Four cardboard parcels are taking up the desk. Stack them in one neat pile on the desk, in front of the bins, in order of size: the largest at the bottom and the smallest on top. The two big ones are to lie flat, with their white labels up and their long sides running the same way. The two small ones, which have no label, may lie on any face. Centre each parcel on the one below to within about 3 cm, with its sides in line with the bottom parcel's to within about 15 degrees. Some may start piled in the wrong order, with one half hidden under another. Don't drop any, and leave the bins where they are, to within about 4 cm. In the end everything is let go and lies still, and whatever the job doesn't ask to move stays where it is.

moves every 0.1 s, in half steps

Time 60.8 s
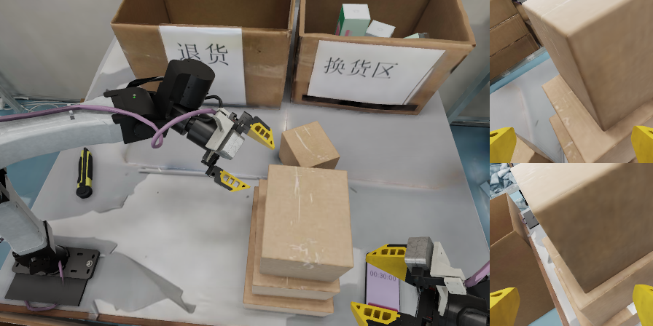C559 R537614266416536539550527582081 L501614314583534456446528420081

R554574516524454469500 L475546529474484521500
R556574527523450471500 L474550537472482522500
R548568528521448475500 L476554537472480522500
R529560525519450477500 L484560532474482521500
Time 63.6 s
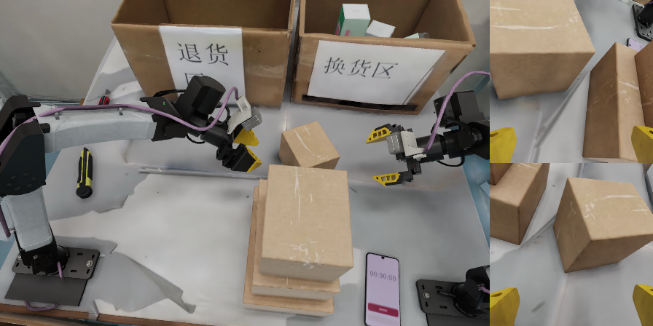C559 R567649340416553510490467594081 L502647343583554485507463407081

R501538538510474501500 L522574501476476521500
R499542540508476499500 L520576502477476523500
R500532520504482502500 L516564500482482518500
R494536521504484500500 L514568496482482520500
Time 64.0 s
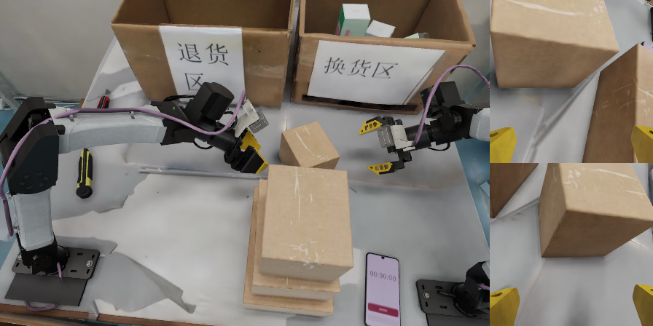C559 R567654349417555507481460590081 L504652344581558488518457412081

R487540526504484500500 L511576491479482525500
R479550543506482497500 L513588488477480527500
R485540524502486500500 L506582485479486525500
R474542519502484500500 L504584483481486525500
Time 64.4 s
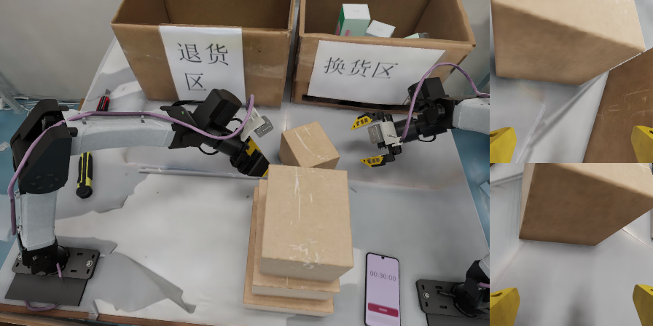C559 R566661358418557506476455586081 L506658344577563491528453417081

R466542520502482502500 L506582483481484525500
R464544522500484502500 L510580483483486524500
R471546510496486502500 L507580477485490522500
R479506494497492504500 L507522493495498505500
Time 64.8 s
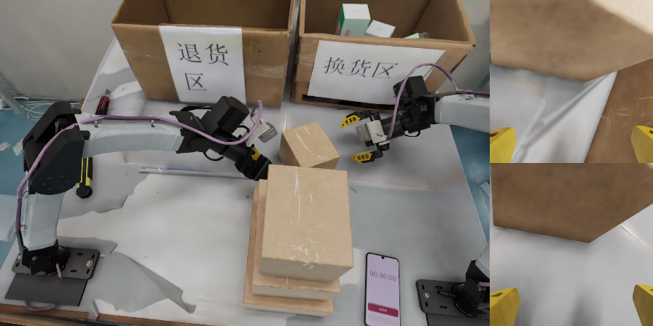C559 R562667365419558504470452582081 L508663342574567492536450421081

R483468490499496506500 L509466509503504488500
R484464486497498506500 L509462509504506485500
R488468481495498507500 L509464505505506487500
R489474479495498507500 L508472501503504492500
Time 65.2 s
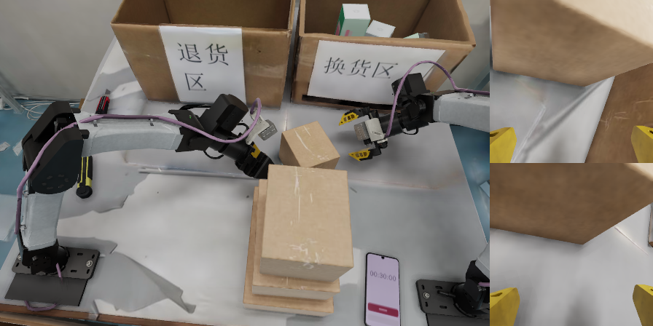C559 R561666366419558506470450581081 L508662344576565492535450421081

R491478479493496507500 L507478495501504494500
R491480479493496505500 L507484493501504494500
R491480477493496505500 L505486493502504496500
R493484475491496505500 L505486493502504496500
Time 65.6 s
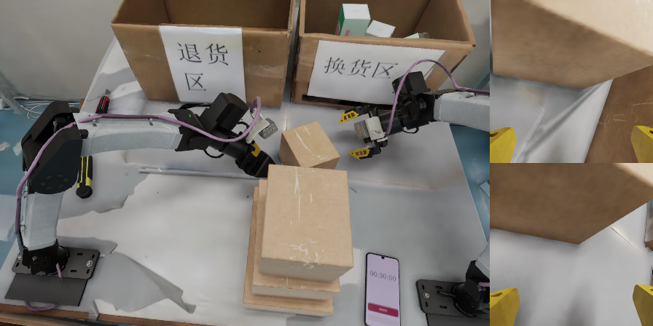C559 R561665367419558506470449581081 L509661344576564492534450421081

R493484473491496505500 L505488491
R493484473491496505500 L503488494
R493486473491496505500 L505488491
R493486473491496505500 L503488492
R493484473491496505500 L503488494
R493484473491496505500 L503488494
R493484473491496505500 L503488492
R493484473491496505500 L503488494
R493484473491496507500 L505488491
R493486475493496507500 L503488492
R493490479493496507500 L503488492
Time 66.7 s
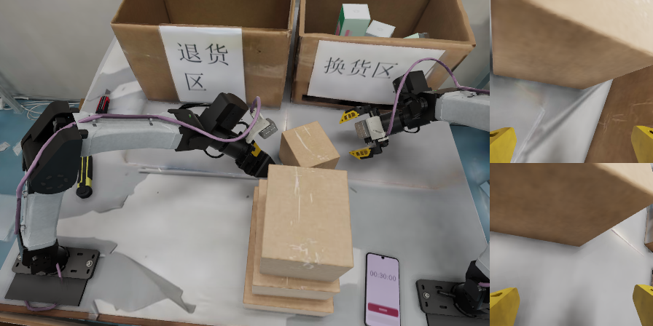C559 R561664366419558506470450581081 L509661344576564492534450421081

R494494481493496507500 L503488492
R494496481493496507500 L503488492
R492496483493496507500 L503490494
R492496483493496507500 L503490494
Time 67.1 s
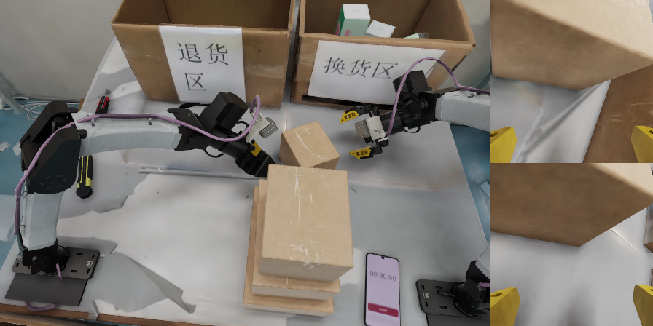C559 R561664366419558506470450581081 L509660344577563492533450420081

R492496483493498507500 L503494494
R494496485495498507500 L503496494
R494496483493498507500 L503498494
R494496483493496507500 L503498494
R494496483493496507500 L502498496
R494496483493498507500 L502498496
R494494485495498507500 L502498496
R494496485495498507500 L502498496
R494496483493496507500 L502498496
R494496483493496507500 L502498498
R494496483493496507500
R494496485495498507500
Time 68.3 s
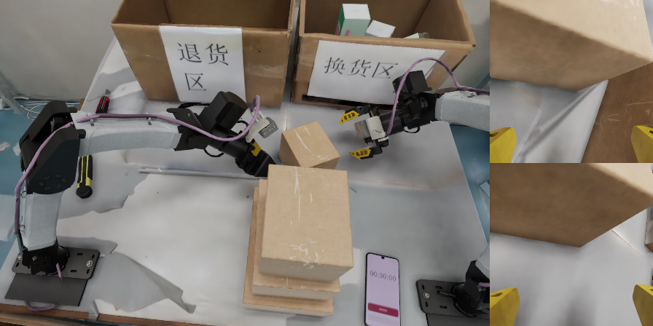C559 R561664366419558505470450581081 L509659344577563491532449420081

R494494485495498507500
R494496485495498505500
R496498484495498505500
R485508476488494514500 L508520503496502502500
R474516467483488522500 L513542508495502505500
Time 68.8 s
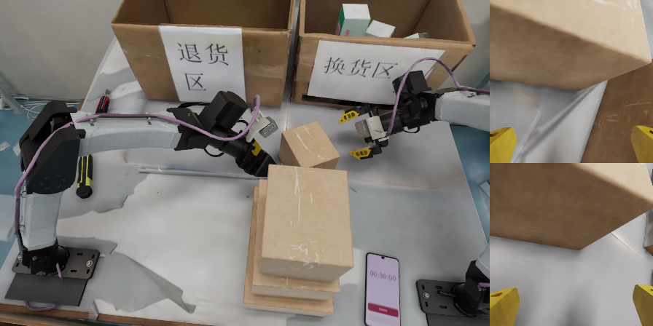C559 R560663365417556504470450581081 L510658344578562491531449420081

R464534456475486527500 L523570509493500507500
R462556450469484530500 L527610507492498515500
R460566451471486526500 L526634497491496521500
R458560455475488523500 L525630493491492523500
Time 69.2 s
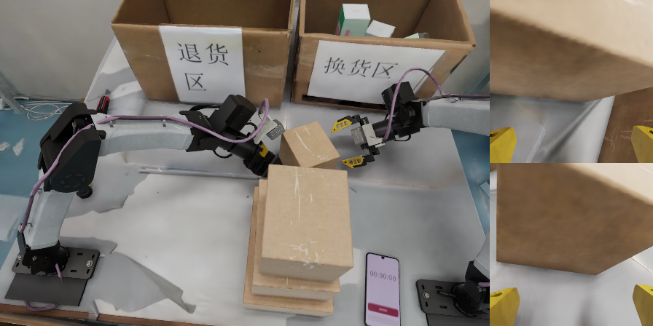C559 R555667361412548495470454583081 L514664346577563490531449420081

R462530466486494514500 L523600491491494521500
R463508478495498507500 L522574497492494519500
R472500485 L513560506492492517500
R480492488500502500500 L507560507492492517500
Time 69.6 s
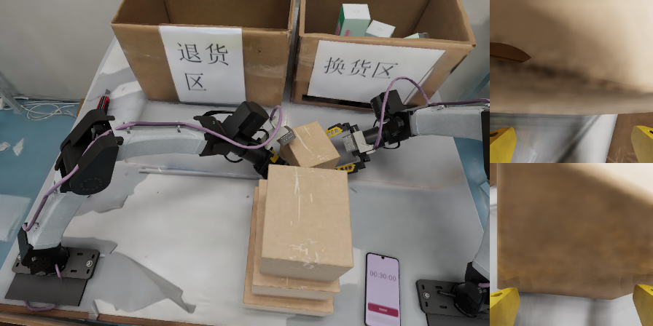C559 R549671357411544490469456584081 L520669344576564489532449420081

R489490491 L498566504492492517500
R493492491 L497570504492494517500
R490498487498498500500 L499562508495494513500
R485502480496496502500 L503550512499492508500
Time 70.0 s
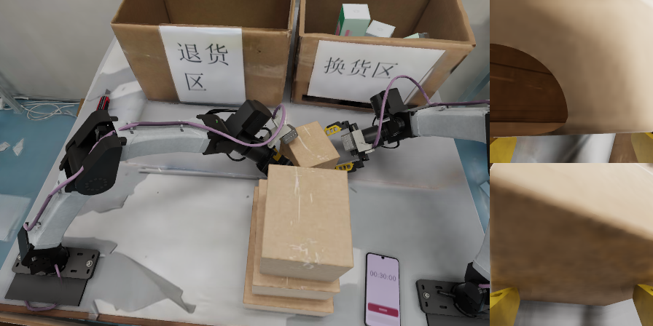C559 R548668357410544491470454583081 L522669345576564490532449420081

R480498472493492507500 L511522521504492500500
R474496467491488509500 L522496532511492491500
R467492462489486511500 L529472539516492482500
R462486454488482516500 L539444542521490475500
R455478445484478520500 L548418545524490467500
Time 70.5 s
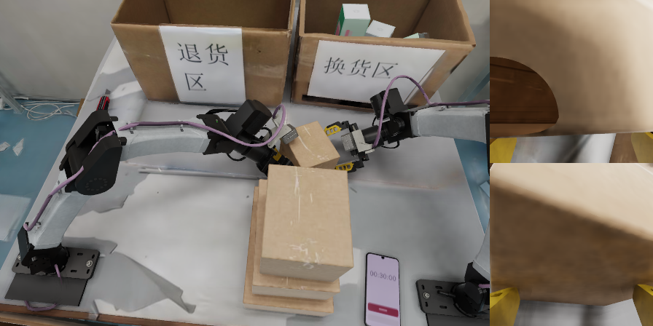C559 R548668357410544491470454583081 L522668345576564490532450420081

R453476443485478522500 L552406546526490463500
R451456448485478522500 L548398545524490465500
R452436449487480522500 L544392543522490467500
R452426451486480520500 L541380539520490467500
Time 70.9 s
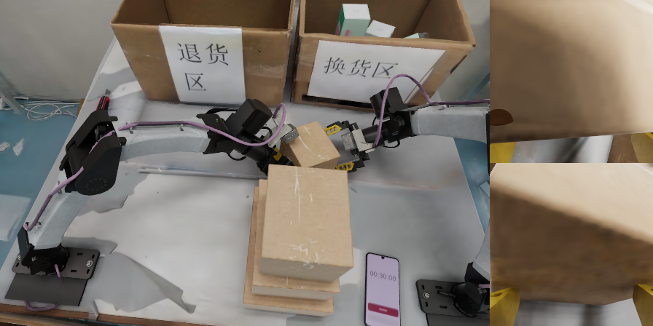C559 R548668356411544491469455584081 L522668345576564489531450419081

R450416452486482518500 L537370538520492467500
R450400450488484516500 L534352534518494466500
R450410452490486517500 L535364536520494465500
R450406452490488515500 L532358534520496463500
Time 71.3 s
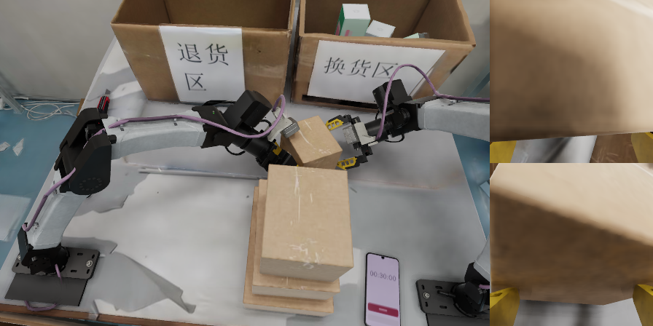C559 R547660355411545491469457585081 L522660345576563488530449420081

R450398450490488515500 L528352535518496464500
R449382446490490513500 L524342533518496464500
R450396450492488515500 L526356535520494465500
R447382444492488515500 L524344531518494464500
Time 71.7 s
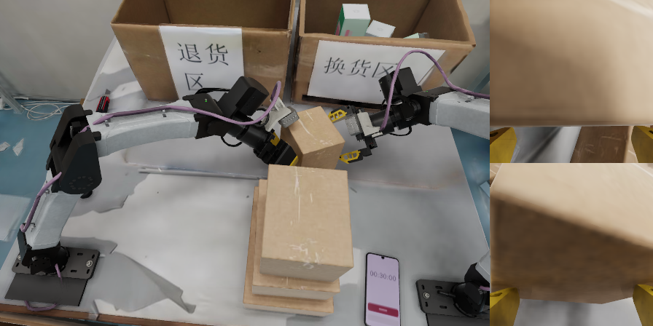C559 R546651354412546493471459586081 L521651344578561486528447420081

R444376440490490513500 L521338526516492464500
R443362432489490511500 L519330520515492462500
R446384436492488513500 L523352521516492464500
R446378434492488515500 L521350520515492462500
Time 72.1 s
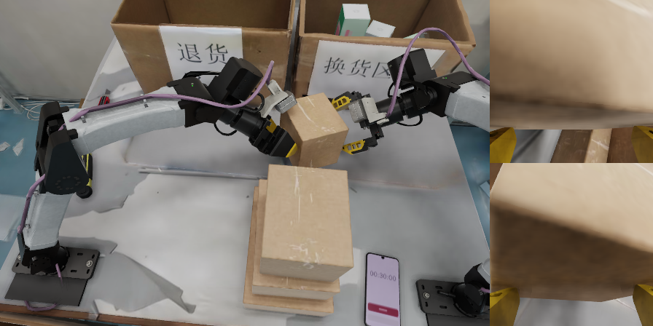C559 R545635352413548497475460588081 L518635343581557486525446420081

R445378432492490513500 L520354516514494464500
R441368429491490511500 L515348510512494464500
R441352427494492513500 L514336502514494462500
R444380434496488517500 L519364508514492464500
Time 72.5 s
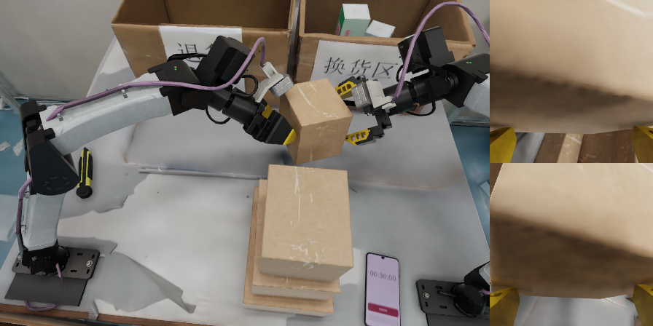C559 R543621349414551502479462590081 L516620341584553485521443420081

R445384430496488517500 L521370506512492466500
R445386430494488513500 L522378495510494467500
R443376426495490511500 L522370483510496467500
R440364423498490514500 L520362479510494465500
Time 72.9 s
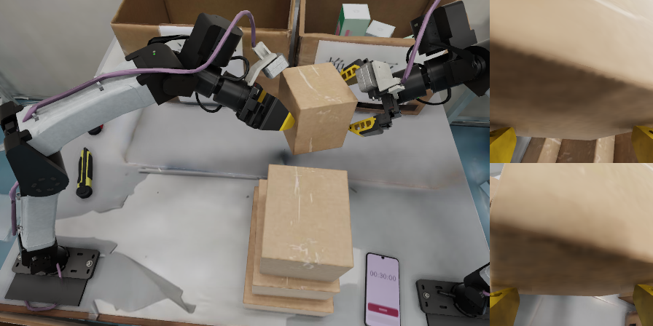C559 R541607345416554506483464592081 L514607338587547485518441421081

R440362421498490516500 L519362477510492465500
R440366421498492518500 L523366477511490460500
R438372423500492518500 L526372483513488460500
R436378423502494520500 L525386475512488464500
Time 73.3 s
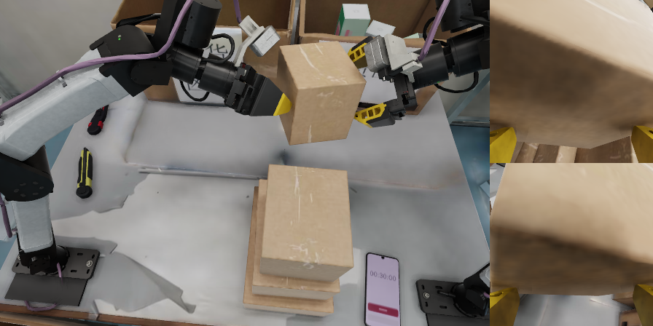C559 R538590338417554511489464593081 L511589333591539486513441421081

R434378423507498521500 L526396467510488467500
R430394418509498523500 L524422451509494475500
R425406416513500527500 L524442437510498481500
R432430438511496527500 L533470456508498485500
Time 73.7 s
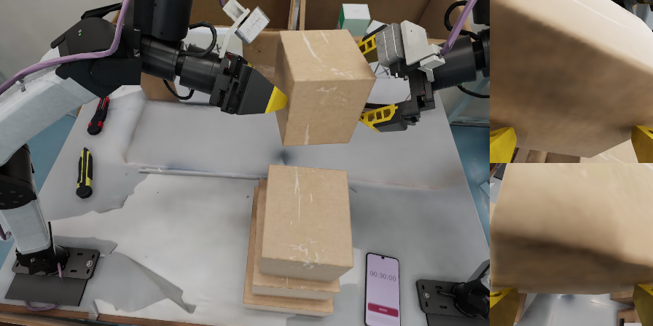C559 R535578326417553518496462592081 L508577322593533486508442419081

R430446442514496529500 L537484453511502489500
R425456445516498528500 L536494451513502492500
R424464459515496526500 L538500463513502492500
R422456451518496530500 L537494453515504490500
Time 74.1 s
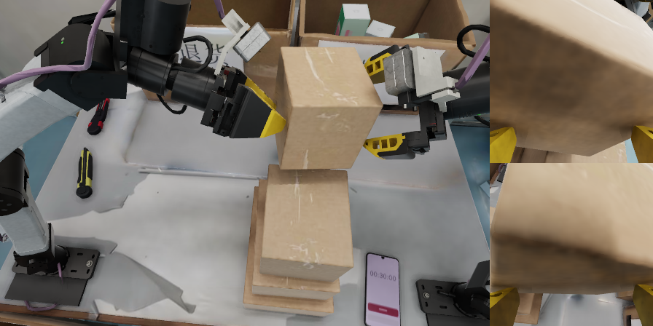C559 R534577314418553522499460592081 L507576312592535482506443418081

R421454445518496534500 L538490451517504488500
R423456461516496534500 L540490463514502486500
R424456455517494536500 L543494458514504486500
R422460451517496536500 L544496460514506486500
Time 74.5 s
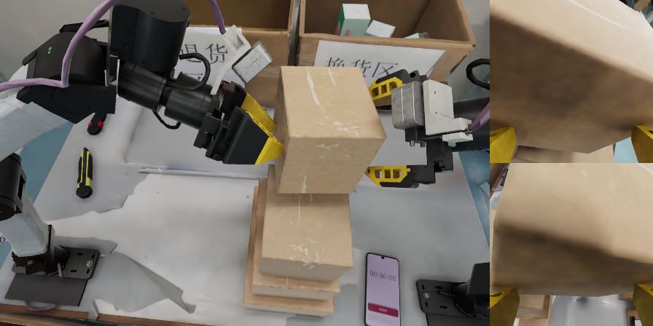C559 R533578304418550526502457590081 L505576302590539478503445416081

R421468443516498534500 L545510454515508490500
R422470437514496535500 L549520452513508492500
R423476445510496535500 L552514463514506486500
R428478452509496537500 L555508475514502480500
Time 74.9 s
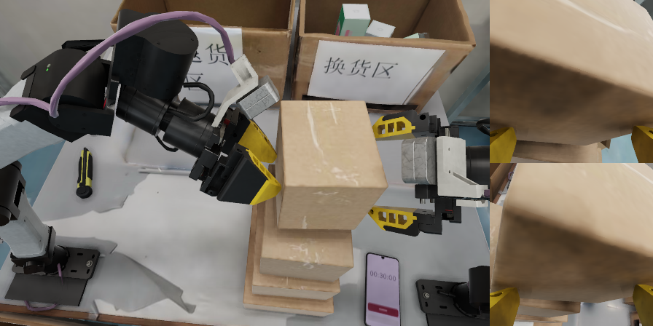C559 R533581292416548528502453588082 L505580291585543470497447415081

R429480466506496535500 L555502489513498476500
R430476472506496535500 L558492499512496470500
R433470482506494535500 L558484509512494466500
R436478484504492534500 L558490511510494469500
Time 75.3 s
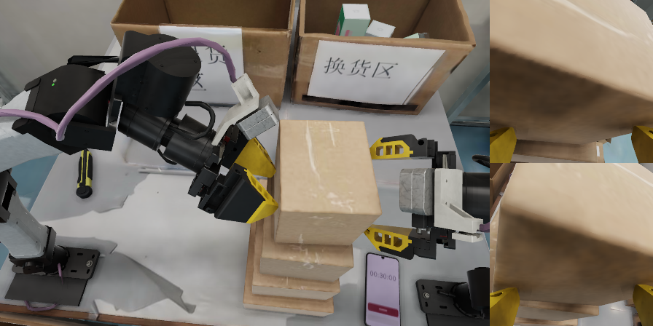C559 R532584288415544529505451587082 L504583288584543469495448415081

R438482487502490530500 L558494513509492471500
R438488489501490526500 L556502513509492475500
R439492491501490522500 L556506515507492477500
R439496493500490518500 L554510516508492481500
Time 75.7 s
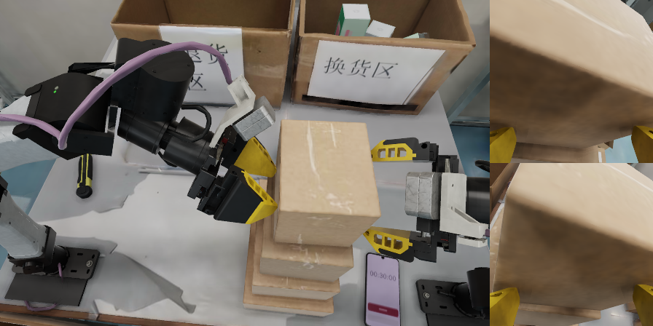C559 R532584287413540529507451587082 L504583288586540469493449414081

R447504494500492514500 L548516514506494485500
R455512495499494510500 L542522511505494491500
R462520499500494502500 L536534512500496500500
R470528502499496494500 L530546512497498508500
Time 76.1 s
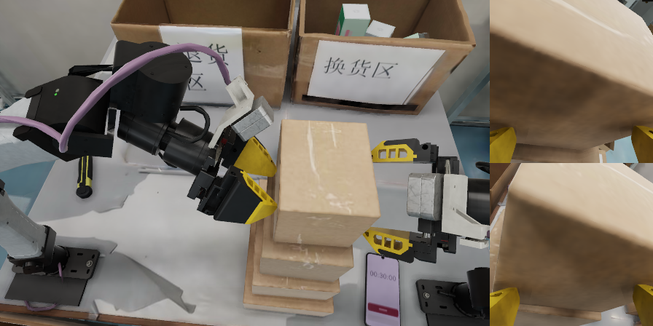C559 R532584287412538529507451587082 L504583288587539470493449414081

R488524501499496490500 L509548511496498515500
R506522499500494486500 L491550509492498521500
R522516499500494484500 L475548507491500523500
R534506500500496486500 L459544507491498525500
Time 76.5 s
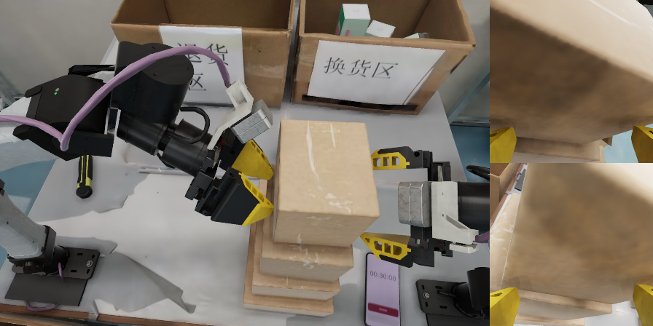C559 R533588286415546526501452588082 L503585288585542468494448415081

R529490503 L463534509492498519500
R519480504504500502500 L475524507495498513500
R505460507506506515500 L491492509500498498500
R495444511507510523500 L502468514505498487500
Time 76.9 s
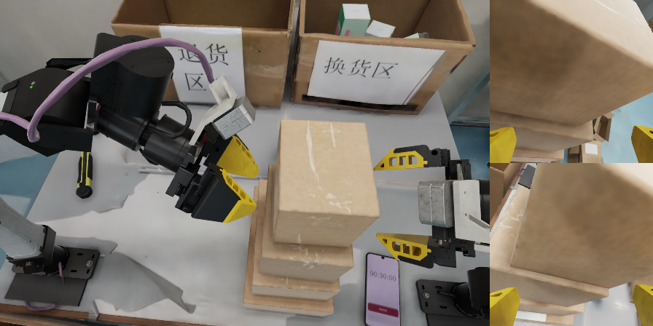C559 R537587286416547525499452588082 L498583288585542468494447415081

R492448513505510524500 L504474516503496490500
R490454513504510520500 L506478515503496490500
R488466514504508516500 L505490511501498494500
R487470512504508514500 L507498511
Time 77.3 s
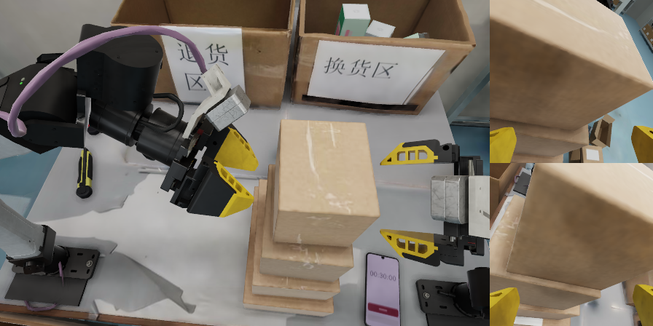C559 R538584286414543527503451587082 L498579289587538468491448415081

R487474512504506514500 L507504511
R487474512501506512500 L509508511
R489474511501506512500 L509508511
R489476511501506512500 L509508511
R489476511503506512500 L509508511
R489476511503506512500 L509508511
